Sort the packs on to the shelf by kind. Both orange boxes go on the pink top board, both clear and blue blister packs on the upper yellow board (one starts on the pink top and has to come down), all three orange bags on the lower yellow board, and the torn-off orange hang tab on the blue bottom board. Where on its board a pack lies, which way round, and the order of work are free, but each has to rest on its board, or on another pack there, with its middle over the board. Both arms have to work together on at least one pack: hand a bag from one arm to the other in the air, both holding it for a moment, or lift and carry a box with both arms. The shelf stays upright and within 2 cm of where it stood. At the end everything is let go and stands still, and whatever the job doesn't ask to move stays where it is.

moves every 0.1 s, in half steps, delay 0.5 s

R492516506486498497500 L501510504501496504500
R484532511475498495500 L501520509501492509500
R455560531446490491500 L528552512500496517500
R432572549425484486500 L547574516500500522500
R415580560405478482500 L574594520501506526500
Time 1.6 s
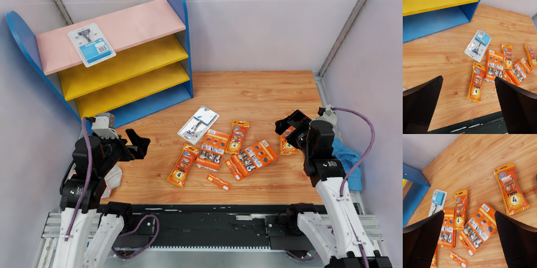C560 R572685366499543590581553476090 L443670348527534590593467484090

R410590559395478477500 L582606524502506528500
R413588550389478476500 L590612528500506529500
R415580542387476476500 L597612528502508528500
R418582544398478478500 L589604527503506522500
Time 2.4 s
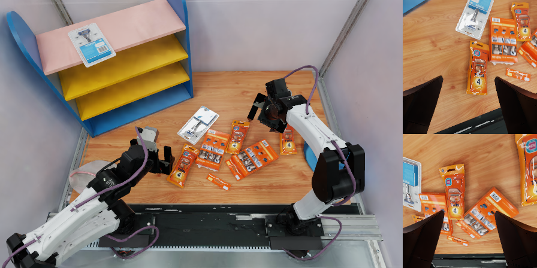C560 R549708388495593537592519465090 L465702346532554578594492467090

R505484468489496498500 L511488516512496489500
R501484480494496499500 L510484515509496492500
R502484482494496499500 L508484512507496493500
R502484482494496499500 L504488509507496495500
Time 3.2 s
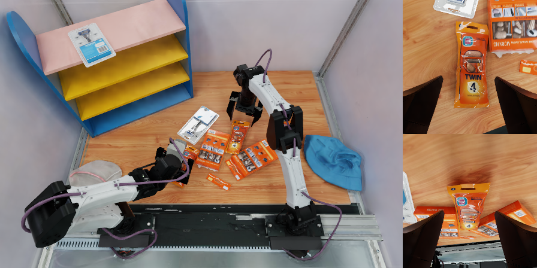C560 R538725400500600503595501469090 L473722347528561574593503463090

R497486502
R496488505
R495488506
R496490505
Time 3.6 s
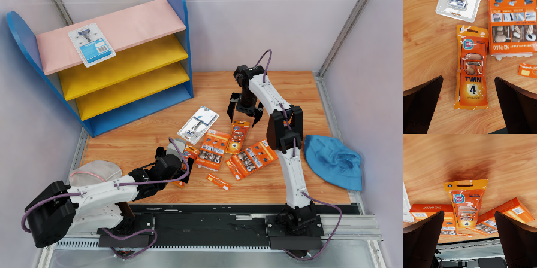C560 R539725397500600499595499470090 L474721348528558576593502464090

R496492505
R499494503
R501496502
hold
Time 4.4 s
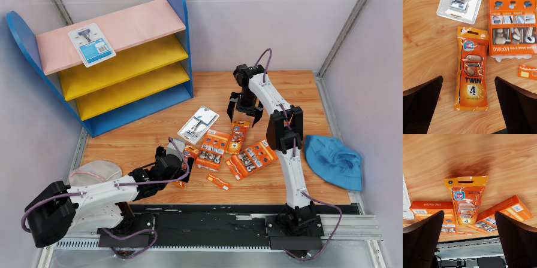C560 R538723397500600500596500471090 L474721348528558577594502465090

R500506500
R500506500
R500506500
R500506500
R501520504500504500500 L503516498
R501534509 L505530497498504501500
R502548513500506500500 L508542497
R501554516500508500500 L512546499500506500500
R502550513499508498500 L516540501502504496500
R506548508497508499500 L518532505504504492500
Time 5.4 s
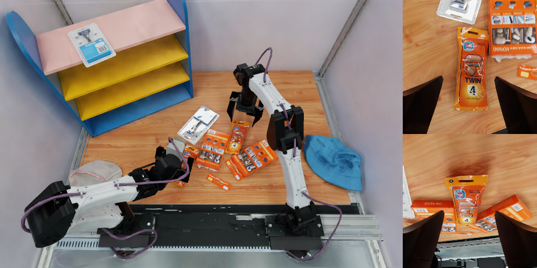C560 R538723397500600501596500471090 L474721348528558577594502465090

R507552503496506498500 L519528506504504492500
R509556499493506497500 L518526509504504492500
R507556500493504497500 L518522509504504492500
R507552503496504498500 L515520507504504495500
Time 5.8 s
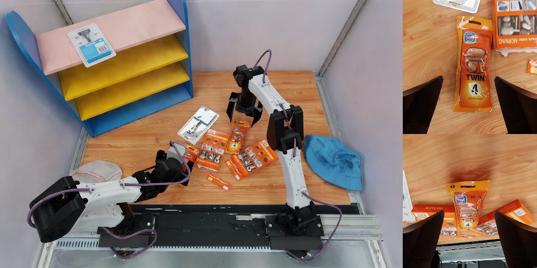C560 R538725399499600502595501470090 L473728347526561575593504464090

R506556501496504498500 L513508505504504495500
R508560497493504497500 L508508502
R508554502493504497500 L502508499
R507548503496504498500 L502508499
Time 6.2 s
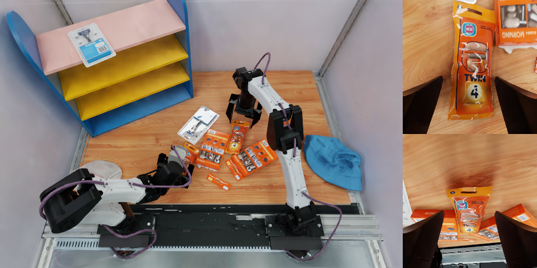C560 R537729399499600503595502469090 L473735347527560575593503464090

R507550500493504497500 L501508497
R508552497493504497500 L501506497
R509548496493504497500 L501506497
R511546495492504496500 L498506497
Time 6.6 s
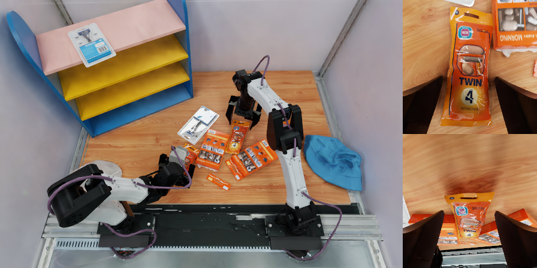C560 R537732399499600503595502469090 L475735348529557576593501464090

R511542495491504497500 L499506496
R509538496493504497500 L498506497
R509538496493504497500 L498506497
R507534495493504497500 L496506498
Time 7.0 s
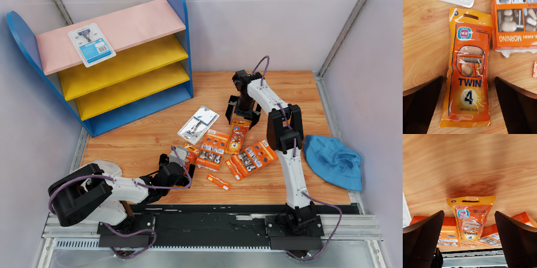C560 R537733400499600504595503469090 L475735348530557577593501464090

R505526494493504497500 L497506495
R504514495 L497506495
L497506495
R503494501 L496506498
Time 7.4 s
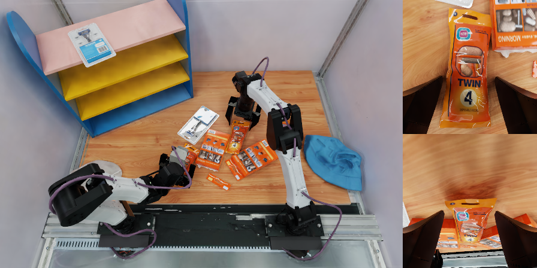C560 R537735400499600504595502469090 L475735348530557577593501463090

R503494501 L496506498
R503494501 L496506498
R503494501 L498506497
R503494501 L498506497
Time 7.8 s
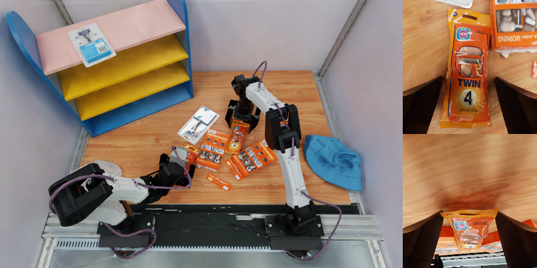C560 R537739399500600500595500468090 L475735348530557577593501463090

R503494501 L498506497
R503494501 L496506498
R503494501 L496506498
R500494500 L495506496
R497494499 L497506495
R497494499 L497506495
R498496501 L498506497
R498496501 L496506498
R499496503 L496506498
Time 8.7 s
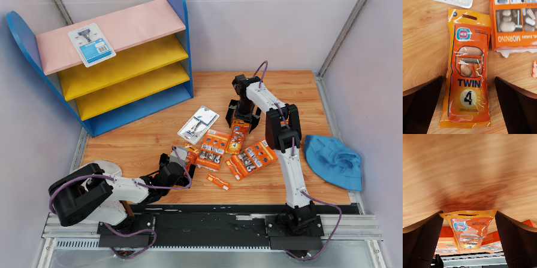C560 R538739399500600500594500467090 L475735348530557577593501463090

R499496503 L496506498
R499496503 L497506495
R499496503503498501460 L497506495498500501460
R499494503503498501460 L497506495498500501460
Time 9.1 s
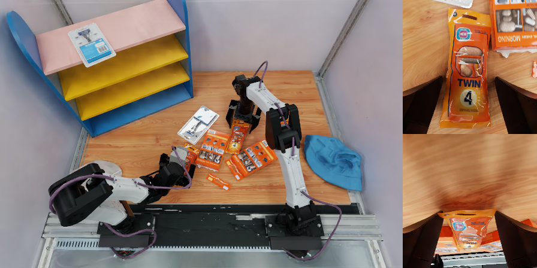C560 R538739399500600500594500467090 L475735348530557577593501463090

R499496503503500501460 L493506497498498504460
R499496503503500501460 L493504497499498503460
R499496503503500501460 L493504497499498503460
R499496503501498502460 L492504498498498504460
R499496503 L492504498
R499496503 L492504498
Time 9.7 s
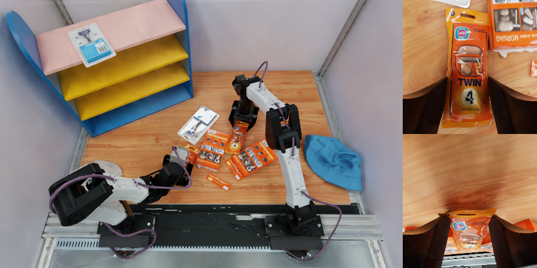C560 R538739399500600500594500467064 L476735348531557576592500462065

R498496501 L493504497
R498496501 L493504497
R498496501 L493504497
R498496501 L493504497
R497496502 L493504497
R498496501 L493504497
R498496501 L493504497
R498496501 L493504497
L493504497
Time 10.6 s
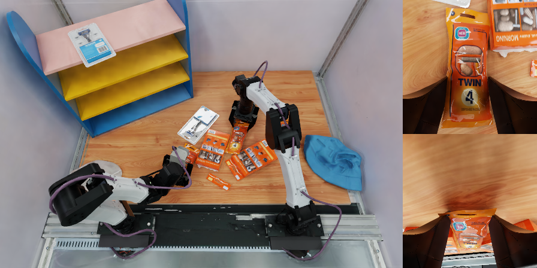C560 R538739399500600500594500467064 L476735348531557576592500462065

L493504497
L493504497
L495504496
R497482499 L495490496
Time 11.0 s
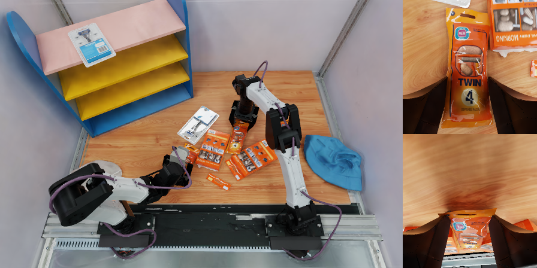C560 R538739399500600500595500468064 L476735348531557576592500462065

R498464501 L493474497
R496418498500504500490 L493432500
R497382492 L498396504
R465380459492540506490 L476368511506488501490
R435394426482576512490 L450356519508478502490
R405438386472602519490 L401374529514462503490
R378472368467614523490 L364390542521448503490
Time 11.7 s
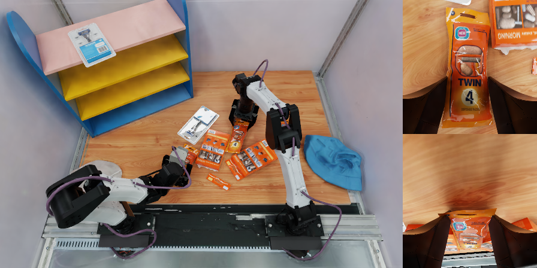C560 R538736400500600502595501468064 L474735346530559575592502461065

R373498361467614523490 L348398551527440501490
R373504381473614521490 L349392555532440497490
R401508412481590515490 L352382560537440494490
R430508437485566510490 L354372563540442492490
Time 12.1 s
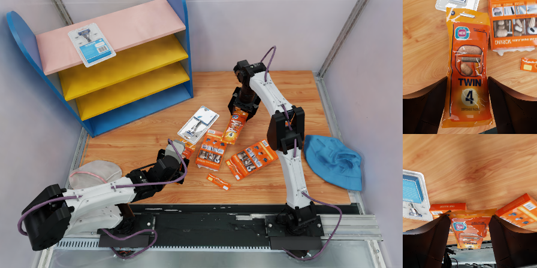C560 R534718399496600506587507452064 L470720346527560575593504464065

R458510471490542507490 L355366565543442492490
R480518489491528501490 L357362567546446493490
R491520497493516500490 L369364570547452494490
R494520495492510498490 L377366579550458495490
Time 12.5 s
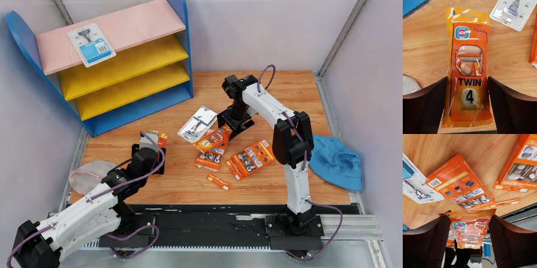C560 R518715376488599495556502417064 L447710351502555583599508492065

R496520491492506498490 L417386581542474498490
R497520488492504498490 L447402578539486500490
R498520489493502497490 L478410564537498501490
R498518489493502497490 L492408552540502502490
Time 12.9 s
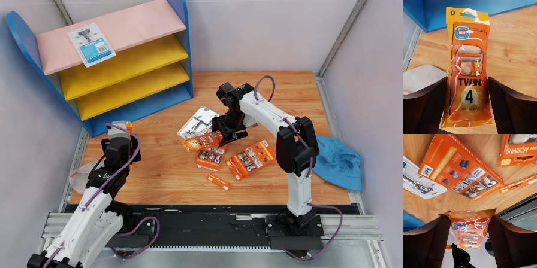C560 R512713372483598496538503407064 L421701357471548583596509528065

R498512494 L494404541540500502490
R499512496 L494402538540498502490
R501512497 L495406535537498501490
R502512499 L495408535536498502490
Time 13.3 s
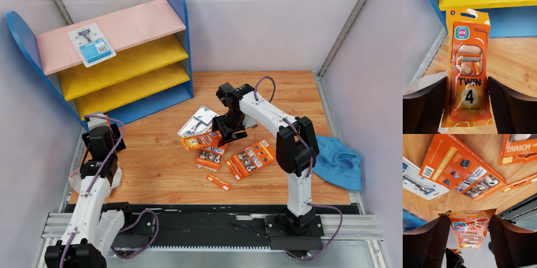C560 R511714372482598496535502406064 L407698363458547577590508544065

R502510499 L494414533536498502490
R502508499 L495436525528498502490
R502504499 L496464515517498500490
L497484509509498499490
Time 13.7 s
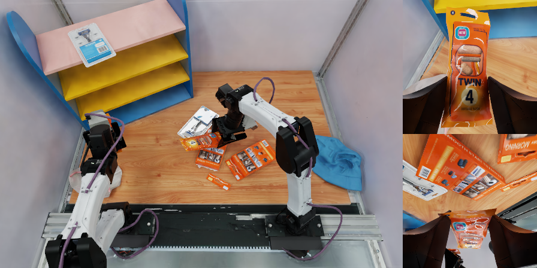C560 R511714371482598495534501406064 L407697364459547579590507542065

L497494507
hold
hold
hold
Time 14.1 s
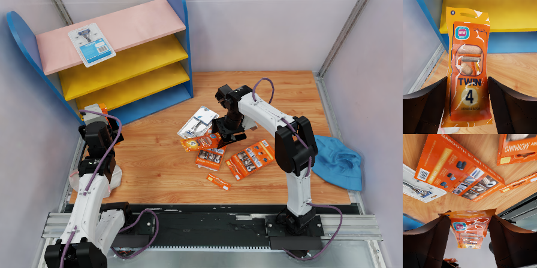C560 R511716371483598494534500406064 L407688368459536584590503543065

hold
hold
L493502512
L486504526
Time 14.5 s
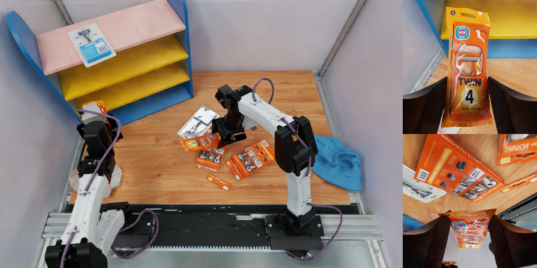C560 R511716371483598494534500406064 L406686369458533585590501544065

L470504559
L461506588
L455502608
L455496618505508504490
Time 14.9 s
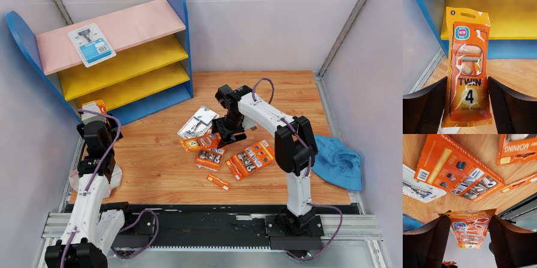C560 R511716371483598494534500406064 L406686369458533585590501544065

L463496608508510504490
L465488601512510507490
L473498584509508506490
L476510572506508505490
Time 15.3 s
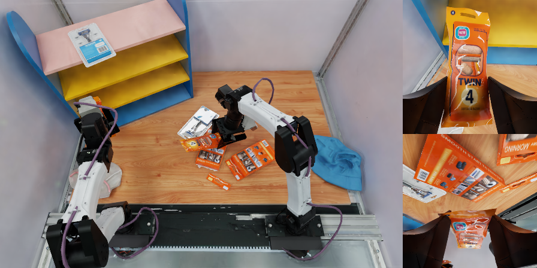C560 R511716371483598494534500406064 L400688377455536582588501548065

L485520552503508505490
L487524538503508505490
L494522523503506505490
L497520517503506505490
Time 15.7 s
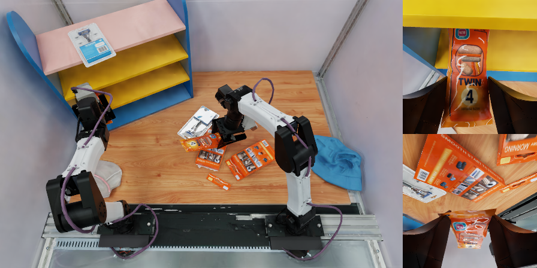C560 R511716371483598494534500406064 L393691393456537582588500547065

L501512509503506505490
L504512502501506504490
L505514497498506504490
L505518494495504503490
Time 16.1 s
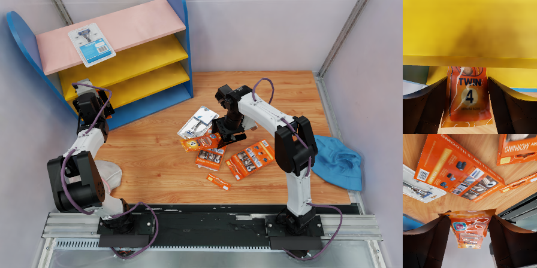C560 R511716371483598494534500406064 L390696401457536582589500547065

L505522494494504502490
L504522492494504502490
L504522492494504502490
L504522492494504502490
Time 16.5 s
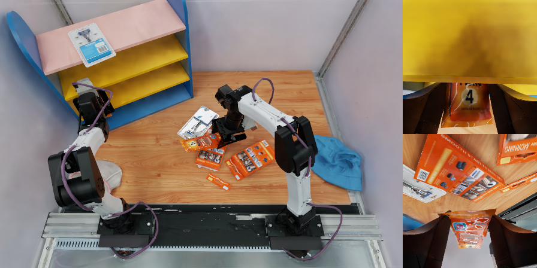C560 R511716371483598494534500406064 L389695403457533584589499546065

L504520492494502499490
L504514495
L501506497
hold
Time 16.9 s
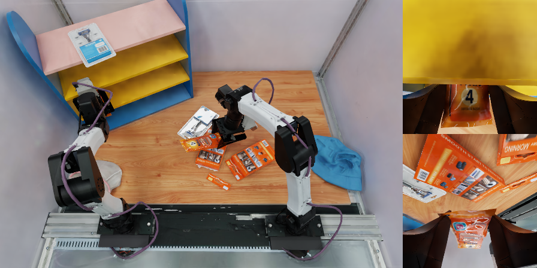C560 R511716371483598494534500406064 L389695404457532584589500545065

hold
L501502497500500500526
L499502498500500500526
L499502498500500500525
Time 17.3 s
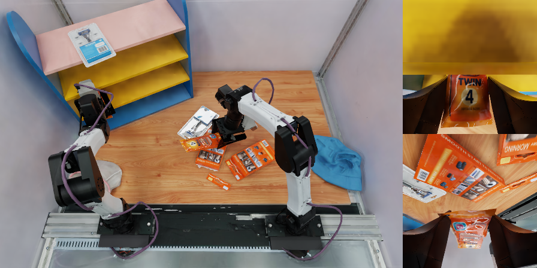C560 R511716371483598494534500406064 L390697403458534584590501544065

hold
hold
hold
hold
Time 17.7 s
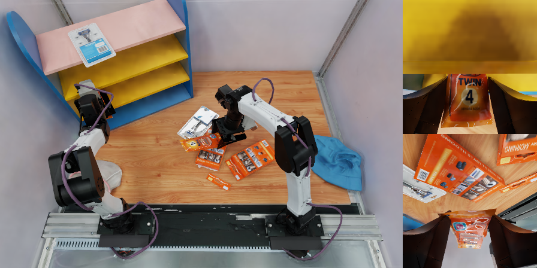C560 R511716371483598494534500406063 L390697403458534584590501544076

hold
L504484492
L509468484
L528452445
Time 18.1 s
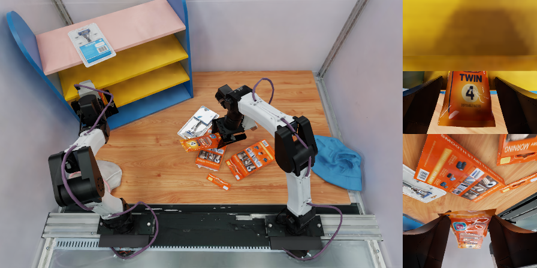C560 R511716371483598494534500406063 L390698403458534584590501544090

L546436408
L570444365494502499500
L585464345486506497500
L619500363480538499500
L643528387476566500500
L661552416472592502500
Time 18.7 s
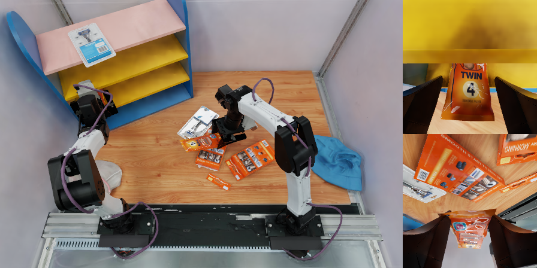C560 R511716371483598494534500406063 L391695399458533585590501544090

L676560435472610505500
L681558442475618505500
L682552441478622507500
L681548439480624506500
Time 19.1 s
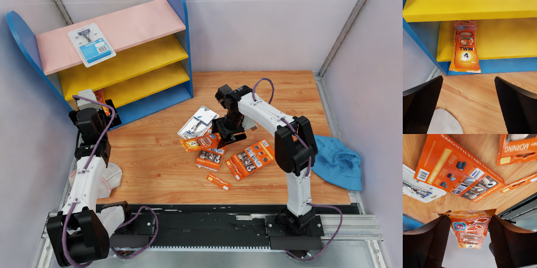C560 R511716371483598494534500406063 L404682379466528590593501536090

L679542436483624507500
L674538436485622506500
L671528438486620505500
L667508454492608503500
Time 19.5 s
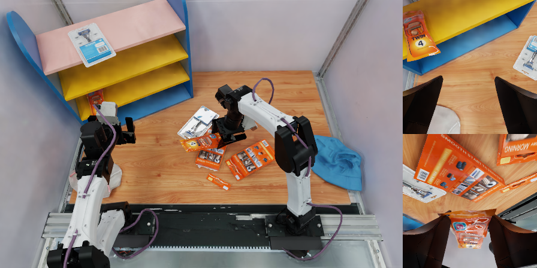C560 R511716371483598494534500406063 L429686369515535592598504482090

L665490469498596501500
L652486493502566499500
L638482510502542496500
L606480517504522495500
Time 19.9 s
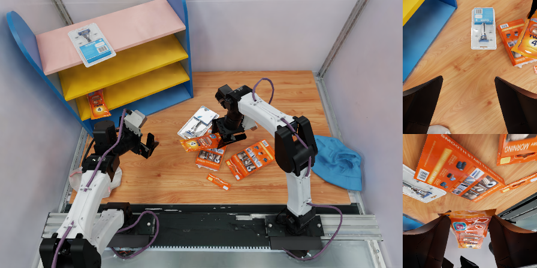C560 R511716371483598494534500406063 L451694362556544570577503436090

L581478522504510495500
L547474519505502497500
L527470515505498497500
L515468514505498497500
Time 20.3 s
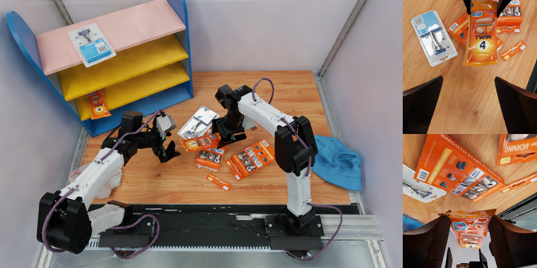C560 R511716371483598494534500406063 L474699358579550535541498409090

L512470511
L513470508
L513472508
L511476505
